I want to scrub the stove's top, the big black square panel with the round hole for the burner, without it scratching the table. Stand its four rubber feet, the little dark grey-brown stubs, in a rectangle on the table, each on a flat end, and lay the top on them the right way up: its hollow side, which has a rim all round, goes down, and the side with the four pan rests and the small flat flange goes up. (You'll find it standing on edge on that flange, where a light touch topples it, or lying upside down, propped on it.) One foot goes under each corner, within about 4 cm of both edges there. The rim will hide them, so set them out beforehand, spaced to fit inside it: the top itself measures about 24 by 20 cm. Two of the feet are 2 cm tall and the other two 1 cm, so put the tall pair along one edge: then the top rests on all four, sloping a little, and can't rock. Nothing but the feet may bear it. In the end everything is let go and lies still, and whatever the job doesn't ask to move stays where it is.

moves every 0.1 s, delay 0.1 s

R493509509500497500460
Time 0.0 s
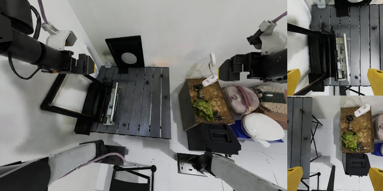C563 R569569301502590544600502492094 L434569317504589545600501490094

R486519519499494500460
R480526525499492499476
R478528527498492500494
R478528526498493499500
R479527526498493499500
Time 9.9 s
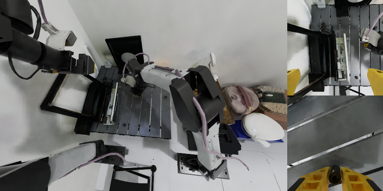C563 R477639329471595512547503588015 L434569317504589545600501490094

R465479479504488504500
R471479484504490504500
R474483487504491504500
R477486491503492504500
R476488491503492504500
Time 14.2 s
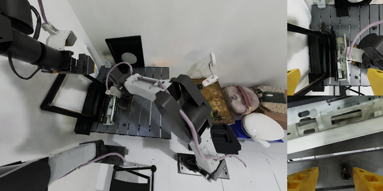C563 R459639313467594506526503596048 L434569317504589545600501490094

R509479476502504496500
R512484472502505494500
R513486462502504492500
R510484470503504494500
R509483472504504495500
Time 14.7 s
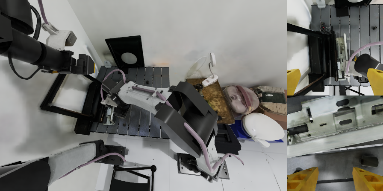C563 R459638300474597502525505597048 L434569317504589545600501490094

R511484471504505494500
R512485466503505493500
R509484474503505495500
R509489482504505497500
R510494488505505498500
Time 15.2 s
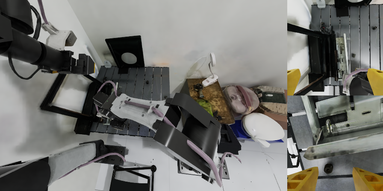C563 R458638284483598499524505597048 L434569317504589545600501490094

R510496489505505498500
R508492494505504499500
R507492501505504500500
R507493505505504501500
R507495505505503501500
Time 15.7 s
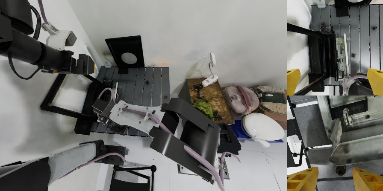C563 R459641279486599499526505596048 L434569317504589545600501490094

R508497505505503500500
R508498505505503500500
R509500505504503499500
R509501504504503499500
R509499504504503499500
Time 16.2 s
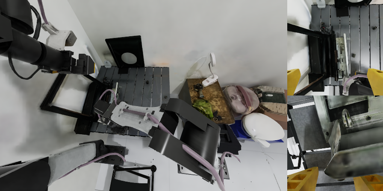C563 R459643279484599500526504596048 L434569317504589545600501490094

R510499503504503498500
R510497503504503498500
R509497504504503498500
R509497504504502498500
R510497504504502498500
R509497504503502498500
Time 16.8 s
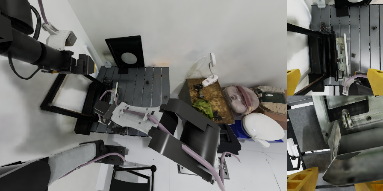C563 R459644279484599501527503596048 L434569317504589545600501490094

R508497503502502498500
R505497502
R504496502
R502496501
R500496501
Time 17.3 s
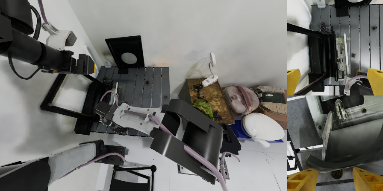C563 R461644280486599504528500596048 L434569317504589545600501490094

R498496500
R498496500
R497496500
R497497500
R497497500
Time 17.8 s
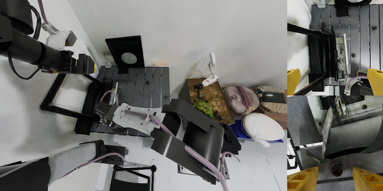C563 R461644280487599504528500596048 L434569317504589545600501490094

R498498500
R498498501
R498498501
R498499500
R498499500
R498499501
R498499501
R498499500
R498499500
R498499501
hold
R498499500500500501462
R498498500500500501462
R498498500500500501482
R498498501500500501495
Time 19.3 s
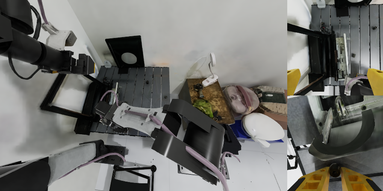C563 R461643280486599504528500596015 L434569317504589545600501490094

R496482505502502503495
R494466509503505506495
R510469508502511503504
R527481506499517499500
R534498504497517495500
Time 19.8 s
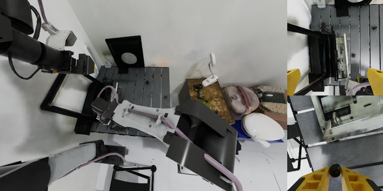C563 R461634281481598507533500594015 L434569317504589545600501490094

R540510504497520493500
R542514506498523494500
R544511509499526495500
R543507512500528497500
R543507513501528497500
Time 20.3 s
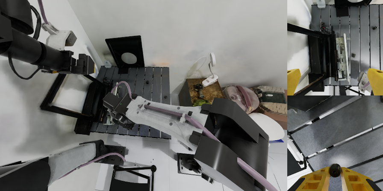C563 R473633283485599508556502583015 L434569317504589545600501490094

R544509511500528497500
R533510507500521496500
R530514506500518496500
R528518505500516496500
R527518504500514495500
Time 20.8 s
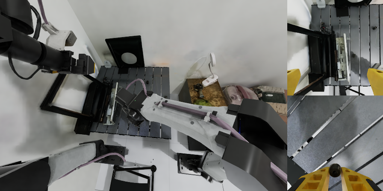C563 R483633287486598512576503564015 L434569317504589545600501490094

R521519502500510495500
R515520500500506496500
R514522499500504495500
R515522499499503495500
R515523498499503494500
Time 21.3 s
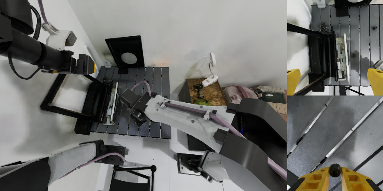C563 R486636288487598513582503558015 L434569317504589545600501490094

R515525498499503494500
R515526497498503494500
R516527497498503493500
R516525496498502492500
R516524496497502492500
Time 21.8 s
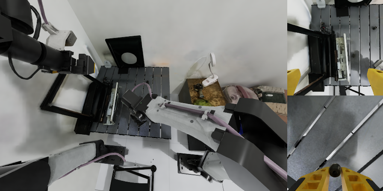C563 R486637289485598515582504557015 L434569317504589545600501490094

R516523496497502492500
R516523496497502492500
R516523496497502492500
R516522496497502492500
R513518497498502494500
R508509499500502497500
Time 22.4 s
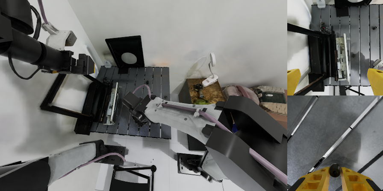C563 R488642288490599513583501556015 L434569317504589545600501490094

R503503500
R502501500
hold
hold
hold
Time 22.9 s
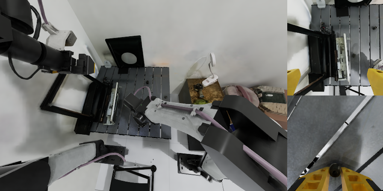C563 R490643288492599513583499555015 L434569317504589545600501490094

hold
R499499500500499500521
R499499500500499500521
R494485505502500503511
R488471509504500505500
R487461510503501505500
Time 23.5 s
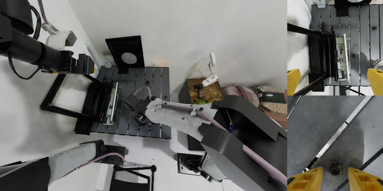C563 R490643287493599513583499555035 L434569317504589545600501490094

R484452513503502506500
R483460514498508506500
R483473514493514505500
R481485514489519504500
R479496513486521504500
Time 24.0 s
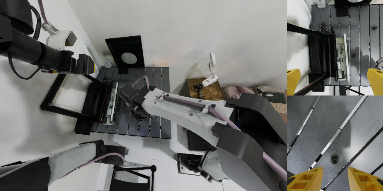C563 R488632292494599510588501547035 L434569317504589545600501490094

R476498513486522504500
R473496515486523506500
R471495516487523507500
R472496516487523507500
R472496515486523506500
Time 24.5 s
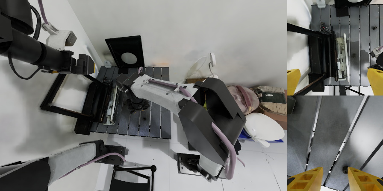C563 R482633298494600496597506523035 L434569317504589545600501490094

R472496515486523506500
R471496515486524506500
R472496515486524506500
R472496515486524506500
R472497515485524506500
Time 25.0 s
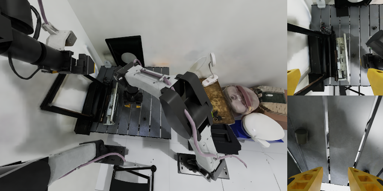C563 R473634306487597481599510489035 L434569317504589545600501490094

R474497513486522505500
R476497511487520505500
R479496508489517505500
R484495505492512505500
R486495504493509504500
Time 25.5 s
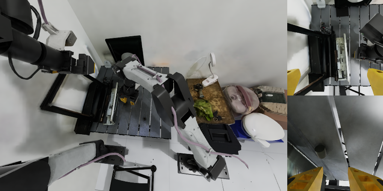C563 R466635311479594472592510462035 L434569317504589545600501490094

R487495503494508503500
R487497505494508503500
R488497504493509503500
R488497505493509504500
R489497504494508504500
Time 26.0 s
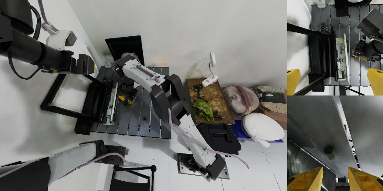C563 R463635314475592469588508452035 L434569317504589545600501490094

R491496502496505503500
R493496499497503503500
R494496498497501503500
R494497498497501503500
R494497499498501503500
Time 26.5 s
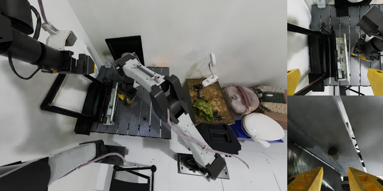C563 R462635315472590468585507447035 L434569317504589545600501490094

R496498499
R497498499
R498499500
hold
hold
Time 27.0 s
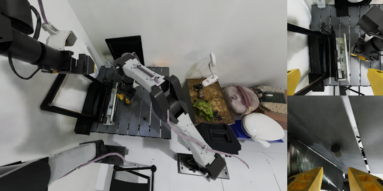C563 R461634315470589467584509447035 L434569317504589545600501490094

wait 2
R500507499
R499512499
R500516497
R502514495
R502514494498499498500
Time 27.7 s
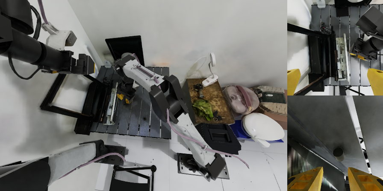C563 R460636315469589467584510446035 L434569317504589545600501490094

R501513495
R500515495
R501517494
R501518493
R501516493
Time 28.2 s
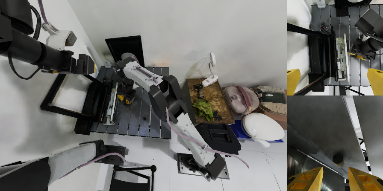C563 R460639315469589468584510446035 L434569317504589545600501490094

R501512493
R501510494
R501508494
R502508494
R502508494
R502508494
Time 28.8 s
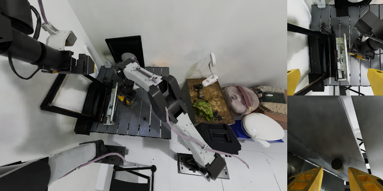C563 R460641315469589467584509446035 L434569317504589545600501490094

R501504496
R500501498
hold
hold
hold
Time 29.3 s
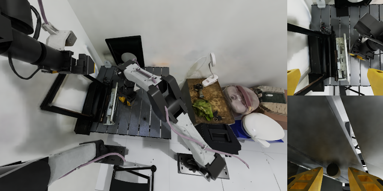C563 R461643314470589466584507446035 L434569317504589545600501490094

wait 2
R499499500501500500475
R499499500501500500475
R499498499500500500489
R499497500501500500494
R499497501501500500494
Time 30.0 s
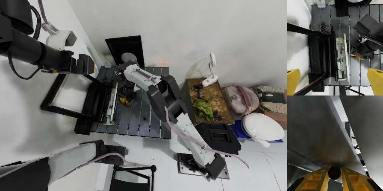C563 R461643314470589466584507446017 L434569317504589545600501490094

R500497501501500500494
R500497501
R500497501
R500497501
R500497501
R504484498
R509471494
R509468495506497501490
R507468498511494502490
R504478501516490502490
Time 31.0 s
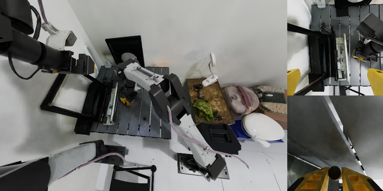C563 R463638312472590467584507447017 L434569317504589545600501490094

R502489503519487502490
R503495502520485501490
R505496502520484500490
R506494504521484499490
R505492505522484500490
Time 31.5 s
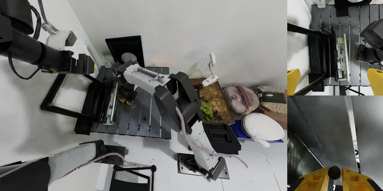C563 R463636312472595485591521463017 L434569317504589545600501490094

R505492505523484500490
R506492504522484499490
R506493504522484498490
R506494505522484499490
R506494505522484499490
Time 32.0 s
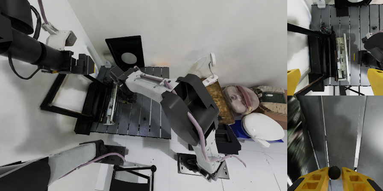C563 R463635313471595507595530488017 L434569317504589545600501490094

R506494505522484498490
R506493505522484498490
R505493504522484497490
R505494504522484497490
R505494504523484497490
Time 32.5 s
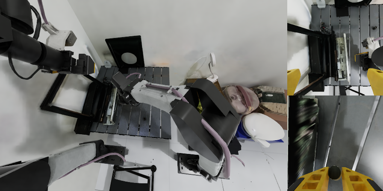C563 R463634315466590528594531515016 L434569317504589545600501490094

R506495503522484497490
R506495503522484497490
R505494503522484497490
R505495503522484497490
R504495502522484496490
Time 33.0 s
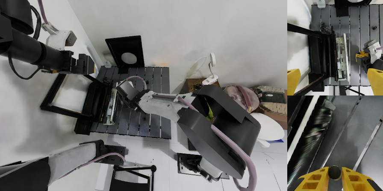C563 R464633316457578546588525540016 L434569317504589545600501490094

R504496502522485496490
R504496501522485496490
R504496501522485496490
R503500501519486496490
R502503501517487496490
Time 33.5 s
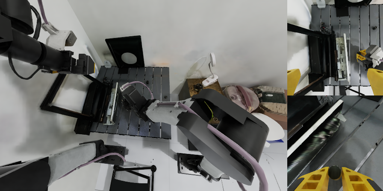C563 R464632317447562558579511560016 L434569317504589545600501490094

R499512501511491496490
R499522500505494495490
R499530499500496494490
R501528498498498495490
R500523498499498496490
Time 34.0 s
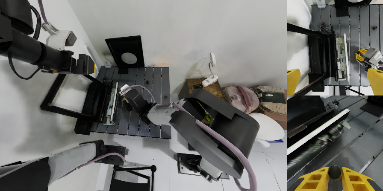C563 R463634318443555561574502567016 L434569317504589545600501490094

R498520499499498498490
R498522498499498497490
R498524497498498497490
R497521497499498497490
R497521498499498498490
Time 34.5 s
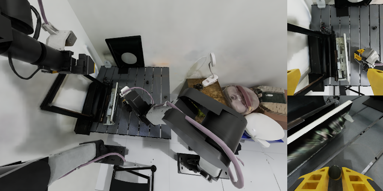C563 R462638318443555561574501567016 L434569317504589545600501490094

R498518499499498498490
R499515499499499497490
R499512499
R499511499
R499511500
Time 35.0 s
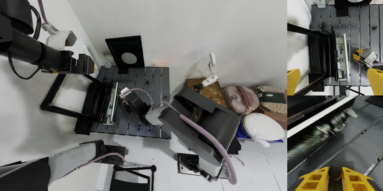C563 R462640318443555561573501568016 L434569317504589545600501490094

R500511500
R499508501
R499504501
R499504501
R499504501
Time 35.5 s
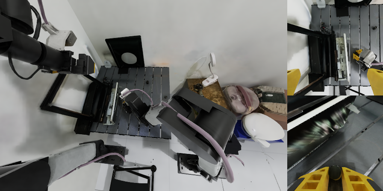C563 R462641317443556560573500568016 L434569317504589545600501490094

R500504500
R500504499499500500504
R501503499
R501503499499500500490
R501503499
